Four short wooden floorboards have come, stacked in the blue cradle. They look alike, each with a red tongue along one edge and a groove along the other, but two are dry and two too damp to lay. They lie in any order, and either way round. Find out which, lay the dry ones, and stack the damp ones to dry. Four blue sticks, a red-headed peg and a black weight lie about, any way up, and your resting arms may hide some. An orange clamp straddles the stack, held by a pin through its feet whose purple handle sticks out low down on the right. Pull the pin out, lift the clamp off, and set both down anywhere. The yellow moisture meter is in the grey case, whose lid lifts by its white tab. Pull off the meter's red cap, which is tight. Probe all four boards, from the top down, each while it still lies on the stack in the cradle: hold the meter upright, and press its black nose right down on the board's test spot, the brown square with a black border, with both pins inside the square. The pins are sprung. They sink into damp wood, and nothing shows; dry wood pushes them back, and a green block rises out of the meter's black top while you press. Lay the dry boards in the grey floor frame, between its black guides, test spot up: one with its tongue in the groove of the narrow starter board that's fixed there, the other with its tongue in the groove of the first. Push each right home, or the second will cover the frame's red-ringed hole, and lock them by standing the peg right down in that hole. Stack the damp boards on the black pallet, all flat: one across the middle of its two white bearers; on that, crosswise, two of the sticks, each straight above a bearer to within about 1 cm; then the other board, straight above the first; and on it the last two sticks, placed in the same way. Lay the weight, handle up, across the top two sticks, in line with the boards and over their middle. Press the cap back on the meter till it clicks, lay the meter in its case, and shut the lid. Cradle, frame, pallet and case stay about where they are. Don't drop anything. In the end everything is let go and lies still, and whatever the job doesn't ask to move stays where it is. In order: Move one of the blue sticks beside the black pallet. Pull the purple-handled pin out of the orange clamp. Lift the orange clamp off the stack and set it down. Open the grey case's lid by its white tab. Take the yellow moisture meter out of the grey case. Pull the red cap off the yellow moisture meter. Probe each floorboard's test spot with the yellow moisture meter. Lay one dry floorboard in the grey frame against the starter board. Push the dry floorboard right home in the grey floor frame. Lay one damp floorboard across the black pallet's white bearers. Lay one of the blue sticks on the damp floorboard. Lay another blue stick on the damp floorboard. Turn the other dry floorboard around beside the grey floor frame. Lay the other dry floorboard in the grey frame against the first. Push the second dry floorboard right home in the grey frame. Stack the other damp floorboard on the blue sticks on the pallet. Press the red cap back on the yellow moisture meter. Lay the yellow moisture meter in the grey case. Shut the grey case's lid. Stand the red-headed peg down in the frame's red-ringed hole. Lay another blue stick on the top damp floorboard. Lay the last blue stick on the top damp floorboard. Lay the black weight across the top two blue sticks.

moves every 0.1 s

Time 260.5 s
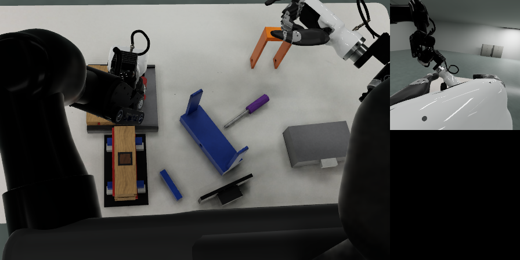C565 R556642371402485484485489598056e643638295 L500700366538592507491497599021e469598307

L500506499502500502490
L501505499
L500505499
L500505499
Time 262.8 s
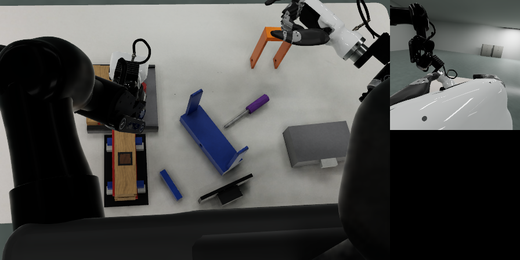C565 R556642371403485484485489598056e643638295 L500705366536593509491495599043e471603309

hold
L500494500
L500488500
L499489502
L499488502
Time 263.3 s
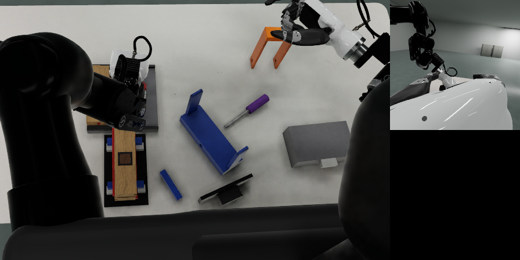C565 R556642371403485484485489598056e643638295 L500703365536593508491495599043e471600308

L499486501
L499483502
L499487502
L499486502
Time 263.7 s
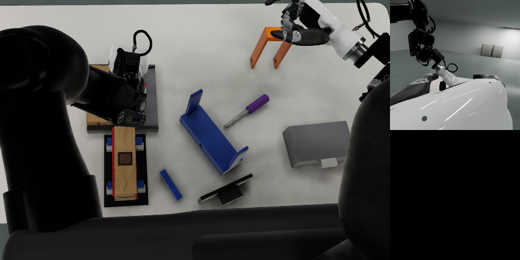C565 R556642371403485484485489598056e643638295 L500698365536593508491495599043e470596307

L499485502
L500488503
L500494502
L499498501
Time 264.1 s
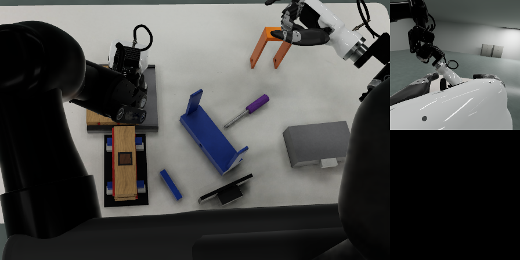C565 R556642371403485484485489598056e643638295 L500694366536593508491495599043e469593306

L499498501
hold
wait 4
L499501503500501499500e496503500
L492504511500501498500e488510499
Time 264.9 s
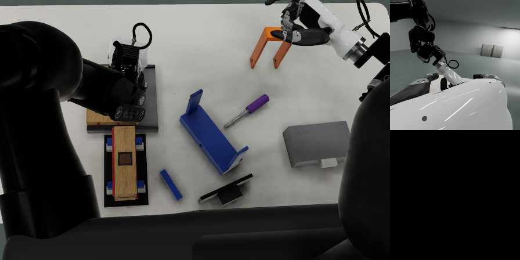C565 R556642371403485484485489598056e643638295 L500694367537593508492495600043e467595306

L478508521501500498500e477520496
L457513525e468528493
L431520522499496501500e463532488
L408526513498493504500e462533483
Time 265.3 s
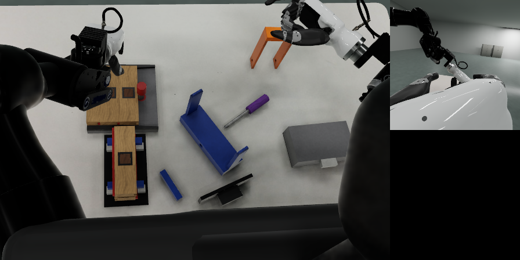C565 R556642371403485484485489598056e643638295 L481698377537592509492494599043e456604302

L393529499496490508500e464531479
L392528485493489509500e469526478
L408522478493490508500e476519480
L440514481495493505500e485511487
